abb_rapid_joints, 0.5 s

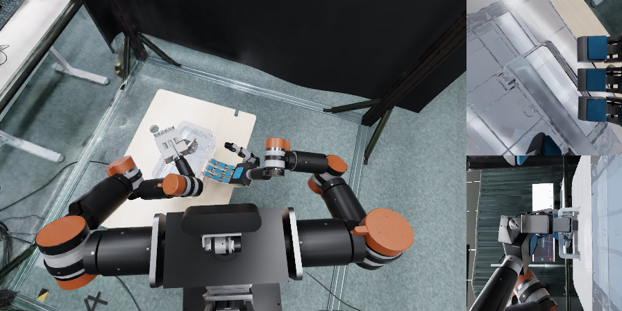R joints 160 -99 16 84 -125 75 -158, 375 18 224, 44 77 46, 32 -61 72, 141, tips -101 -35 149, -164 -201 126, -135 -219 125, -105 -237 123. L joints -138 -107 -19 98 50 -124 125, 424 192 188, -11 2 -99, 52 85 -4, 33, tips -102 67 134, -98 113 134, -70 126 131, -41 137 124. Camera -9 -26 1222, 35 -1 -94, -4 -100 -1
T_ROB_R: MoveAbsJ [160.2,-99.2,16.1,84.0,-124.8,75.4,-157.7], vmax, fine, tool0;
T_ROB_R: g_MoveTo 141.2;
T_ROB_R: Set_thumb [-100.9,-34.7,149.2];
T_ROB_R: Set_index [-164.5,-201.3,126.2];
T_ROB_R: Set_middle [-134.6,-218.7,125.0];
T_ROB_R: Set_ring [-105.1,-236.5,123.1];
T_ROB_L: MoveAbsJ [-137.6,-106.8,-18.9,98.2,50.3,-124.3,125.5], vmax, fine, tool0;
T_ROB_L: g_MoveTo 33.3;
T_ROB_L: Set_thumb [-101.7,67.5,134.3];
T_ROB_L: Set_index [-97.7,112.9,133.9];
T_ROB_L: Set_middle [-69.9,126.3,131.1];
T_ROB_L: Set_ring [-41.3,137.3,124.0];

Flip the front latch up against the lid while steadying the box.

T_ROB_R: MoveAbsJ [160.4,-99.9,16.1,82.9,-124.6,75.1,-158.1], vmax, fine, tool0;
T_ROB_R: g_MoveTo 142.0;
T_ROB_R: Set_thumb [-100.3,-35.0,149.2];
T_ROB_R: Set_index [-164.1,-200.8,126.6];
T_ROB_R: Set_middle [-134.4,-218.4,125.2];
T_ROB_R: Set_ring [-104.8,-236.0,123.4];
T_ROB_L: g_MoveTo 36.0;
T_ROB_L: Set_thumb [-101.5,67.7,134.1];
T_ROB_L: Set_index [-97.4,112.6,133.8];
T_ROB_L: Set_middle [-70.1,126.7,131.3];
